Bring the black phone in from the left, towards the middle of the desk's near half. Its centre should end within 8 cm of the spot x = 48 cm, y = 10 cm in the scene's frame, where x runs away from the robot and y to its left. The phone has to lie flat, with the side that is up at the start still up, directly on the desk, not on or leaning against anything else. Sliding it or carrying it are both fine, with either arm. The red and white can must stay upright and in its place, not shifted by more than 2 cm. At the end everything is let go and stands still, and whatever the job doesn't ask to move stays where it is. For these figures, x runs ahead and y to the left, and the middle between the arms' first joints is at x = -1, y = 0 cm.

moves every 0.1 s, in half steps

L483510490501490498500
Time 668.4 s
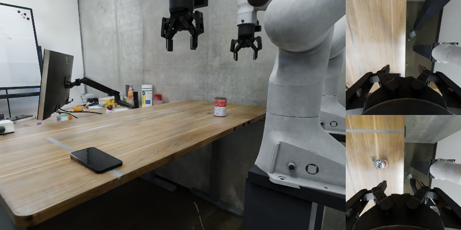C511 R588488527502600500578498437085e677401452 L507486429501600500576500435085e598402355

L463520480499478497500
L440534468500466496500
L424548460499458493500
L428548464499462493500
L424550464497460492500
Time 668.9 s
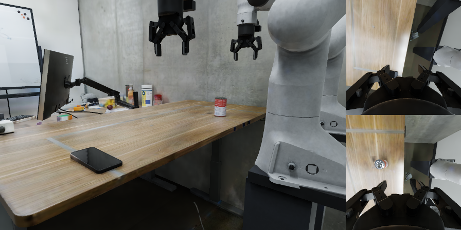C511 R588488527502600500578498437085e677401452 L498491423503600502587498451085e595400360

L421550465497458492500
L429542471498464495500
L424546469498462495500
L422548468497458492500
L429544471497462492500
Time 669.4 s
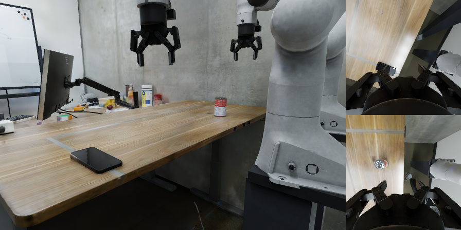C511 R588488527502600500578498437085e677401452 L487498417505600503596496473085e586396367

L426550470497460492500
L422554468499458493500
L430550474499462493500
L429554473500460491500
L426558474502458492500
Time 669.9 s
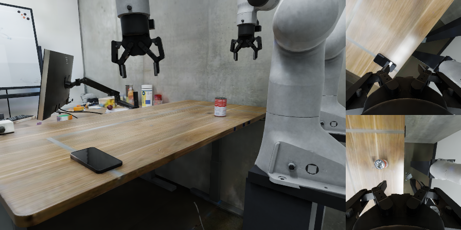C511 R588488527502600500578498437085e677401452 L477506411508600503600492496085e574394373

L433554478502462492500
L430560474502460492500
L429564473500458491500
L433558478501462494500
L431564477501460494500
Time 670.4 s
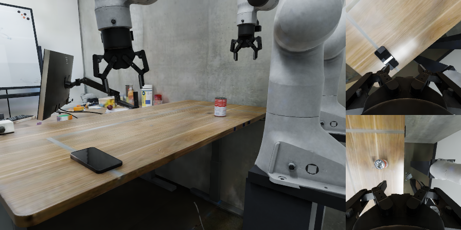C511 R588488527502600500578498437085e677401452 L466515406510599506597489519085e560394378

L430570476502458492500
L438564477501462494500
L437570475499460493500
L434576476499456493500
L441568479499462493500
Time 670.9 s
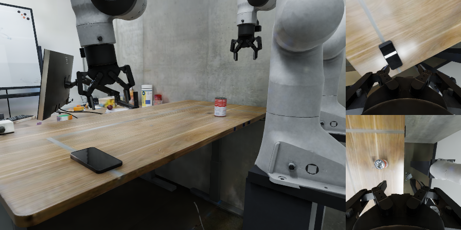C511 R588488527502600500578498437085e677401452 L457526402512599509590485542085e547397382

L439574478501460494500
L441576479501460494500
L445572481501462494500
L458556485500472496500
L463550489500476496500
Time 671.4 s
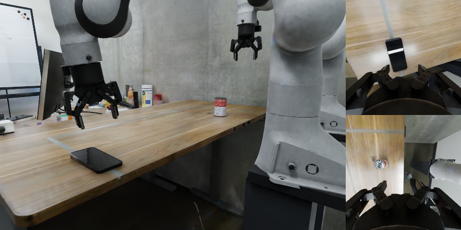C511 R588488527502600500578498437085e677401452 L451537399513598512579482559085e535402386

L467544491499478497500
L468540492501480498500
L473538492501482498500
L475534493501484498500
L477530493501484498500
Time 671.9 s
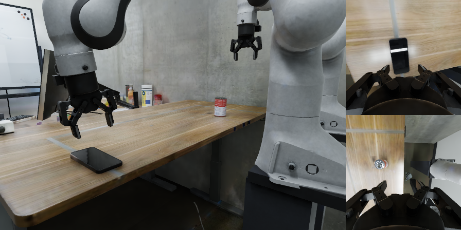C511 R588488527502600500578498437085e677401452 L448542398514598513573481566085e530404387

L477528493501486498500
L478528494500486500500
L478528494500486500500
L482522496500490500500
L484518497500492500500
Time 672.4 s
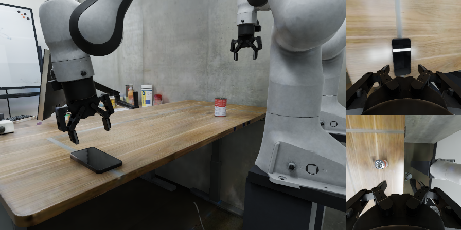C511 R588488527502600500578498437085e677401452 L446545397514598514569480570085e527406388

L486512498
L486510498
L487510499
L487510499
L490510498
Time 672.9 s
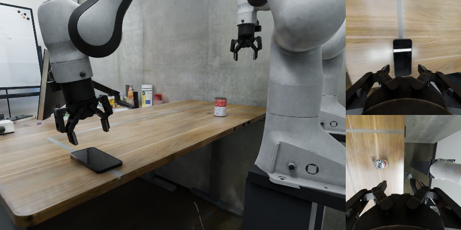C511 R588488527502600500578498437085e677401452 L445546397513598514567481571085e526407388

L492508498
L496504498
hold
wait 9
L496512503
L491526505
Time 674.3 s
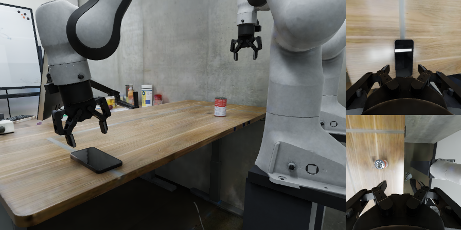C511 R588488527502600500578498437085e677401452 L444547397513598514567481572085e524408389

L489546504
L489564504
L491568500
L491568500501502498500
L491560500
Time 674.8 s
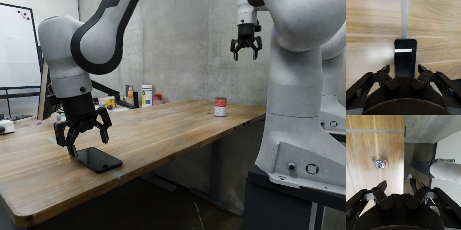C511 R588488527502600500578498437085e677401452 L444556397513598514565480573085e520412390

L491552500
L495540506
L499528511
L505518518
L510510520
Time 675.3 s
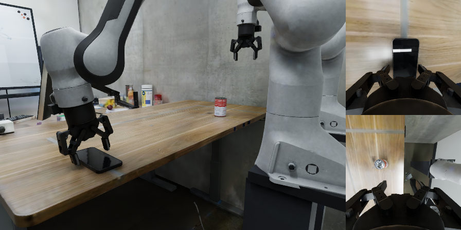C511 R588488527502600500578498437085e677401452 L445561399514598515565480573085e516414391

L512508521498504504500
L518508519496504505500
L517506515496502505500
L519504516493502506500
L520502514492500507500
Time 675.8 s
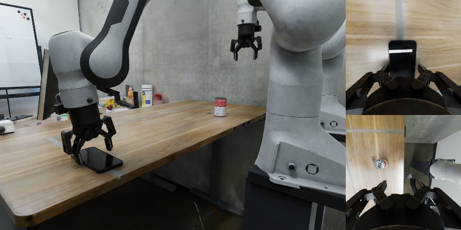C511 R588488527502600500578498437085e677401452 L446562402511598513566483573085e517414393

L521500512490500507500
L524500511487502509500
L523502508483502512500
L522502504480502515500
L522502501478504514500
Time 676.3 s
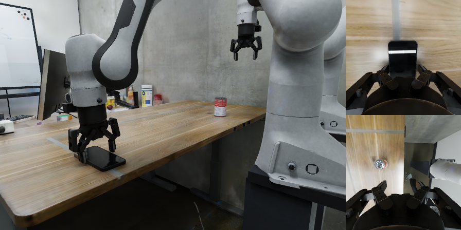C511 R588488527502600500578498437085e677401452 L447563404504600506566493574085e519414396

L520500500484504510460
L517496497489504506460
L514494493492502503460
L511496490495502502460
L510496489496502500460
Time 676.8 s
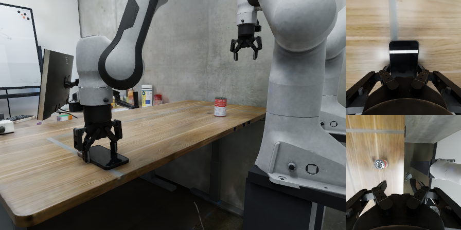C511 R588488527502600500578498437085e677401452 L448564405501600502567498575077e520413399

L510496489496504500460
L509496491
L506496496
L504496500
hold
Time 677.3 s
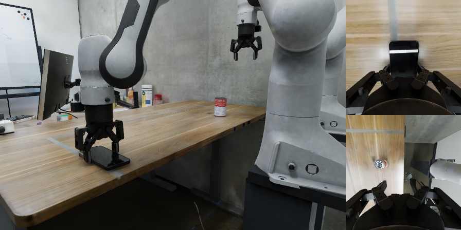C511 R588488527502600500578498437085e677401452 L450563404501600500568499574077e521413399

L498498504
L496498503
L495498502
L495498502
L495498502
L496498500
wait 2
L501478507
L505458513
L521446534
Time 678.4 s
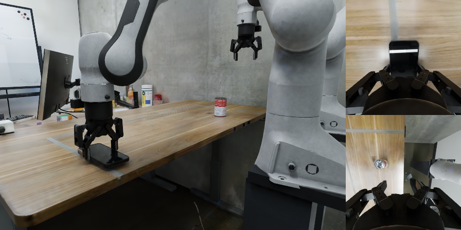C511 R588488527502600500578498437085e677401452 L448561405499600500568501573077e523411399

L541442554
L557446567
L569460574
L573472576501500494490
L575482575499498493490
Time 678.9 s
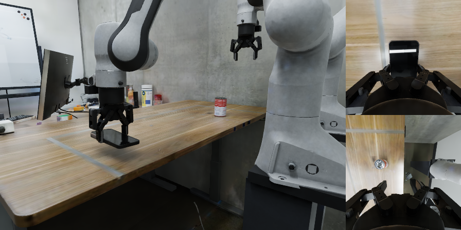C511 R588488527502600500578498437085e677401452 L455553419498600501568501573077e532406400

L558490551499498493490
L556494550
L555496552
L561496564
L551496552
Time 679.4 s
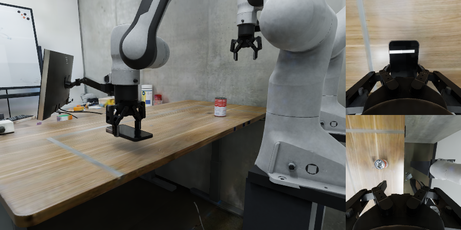C511 R588488527502600500578498437085e677401452 L464552430499600501567500574077e536405403

L553496558
L555496561
L560496570
L550498554
L553498558
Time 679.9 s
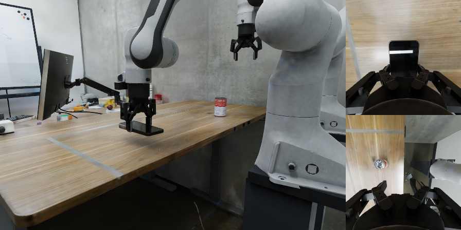C511 R588488527502600500578498437085e677401452 L472552443499600501567500574077e540404406

L553498560
L559498567
L548498553
L550498559
L551498561
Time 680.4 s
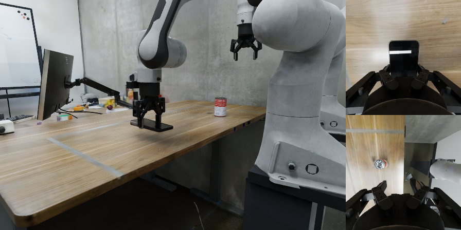C511 R588488527502600500578498437085e677401452 L480552454499600501567500574077e543404408

L553496571
L542496557
L544498562
L545500565
L549502574
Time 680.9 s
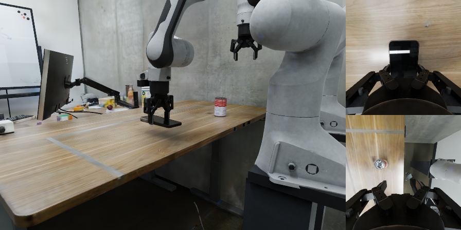C511 R588488527502600500578498437085e677401452 L488551466499600502567499574077e546404411

L539504558
L541512563495500496490
L540520565495500496490
L543526569495500497490
L533524553493500497490
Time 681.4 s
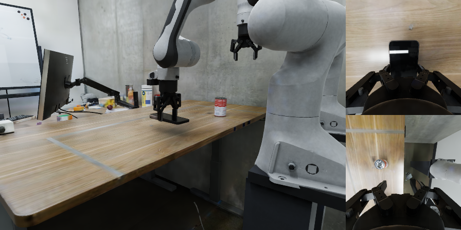C511 R588488527502600500578498437085e677401452 L496551477499600503567499574077e548405415

L528532548493500497490
L521536541494500495490
L519540535495500496490
L513534528495500496490
L510536522
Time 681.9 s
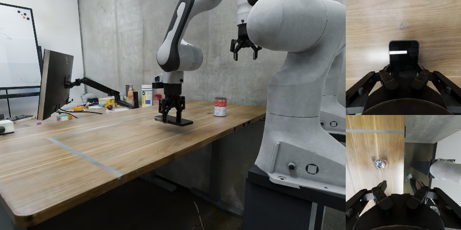C511 R588488527502600500578498437085e677401452 L500554483499600501568500574077e549408420

L507536519
L504536515
L505536513
L503536512
L502536514
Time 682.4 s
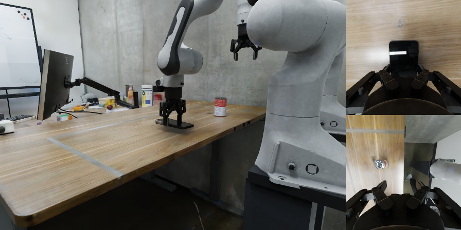C511 R588488527502600500578498437085e677401452 L501558484499600500568501573077e548410422

L500536513
L500532513
L500526513
L500520513
L500516513
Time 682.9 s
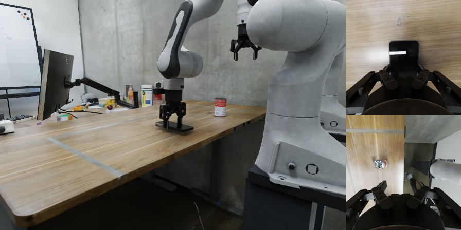C511 R588488527502600500578498437085e677401452 L501561484499600499568501573077e547412424

L500514513
L501514512
L499512506
L497508501
L496502498
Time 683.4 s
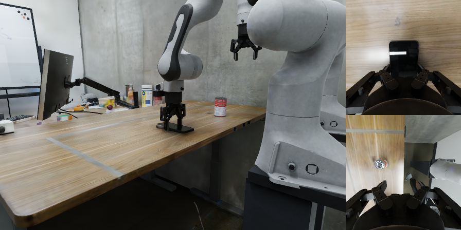C511 R588488527502600500578498437085e677401452 L501563485500600500567500574077e546413426

hold
L500496500
L502496501
L503496499
L503496499
L503496499
L503496499
L503496499
L503496499
